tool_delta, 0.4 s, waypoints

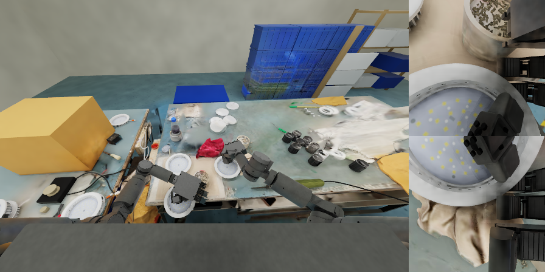R 173 688 481, 10 98 -14, -39 -9 -92, 0, tips -62 -90 109, -60 -95 120, -32 -96 99, -6 -90 64. L -53 688 256, -9 99 13, 99 8 7, 0, tips -58 105 98, -55 110 109, -26 119 111, -11 105 33. Base. Camera 699, 0 71 71, 100 0 0

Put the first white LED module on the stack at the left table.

R512503447501501501500t500500500i500500500m500499502r500500500 L511493455500501500500t500499502i500500500m500500500r500500500 B500500501
